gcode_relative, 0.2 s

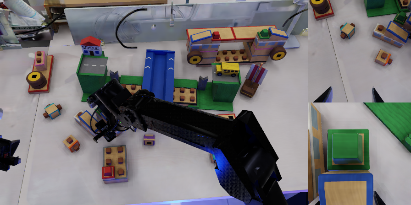R 386 105 27, 35 34 -87, 70 -72 0, 41. L 258 315 176, 67 -19 -71, -26 -96 1, 42. Camera -2 0 710, 56 -2 -83, -2 -100 1

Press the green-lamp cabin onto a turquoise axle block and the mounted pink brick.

T1 G91 G1 X0.0 Y0.1 Z0.8 A0.0 B0.0 C0.0 S40.3
T2 G91 G1 X0.0 Y0.0 Z0.0 A0.0 B0.0 C0.0 S43.6
